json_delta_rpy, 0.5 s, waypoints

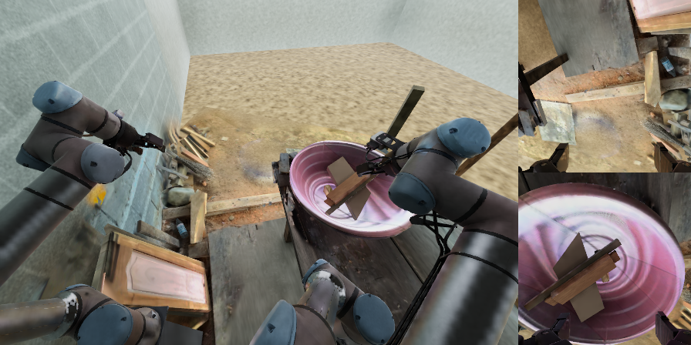R 373 -447 433, 50 -1 -87, 1 100 -1, 88. L 491 317 455, 43 -20 -88, 10 98 -17, 88. Camera -57 -57 926, 67 -1 -74, -3 -100 -1

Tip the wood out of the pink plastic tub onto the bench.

{"left": {"position": {"x": 134.0, "y": -210.3, "z": -31.4}, "rotation": {"roll": -12.1, "pitch": 3.9, "yaw": -9.6}}}
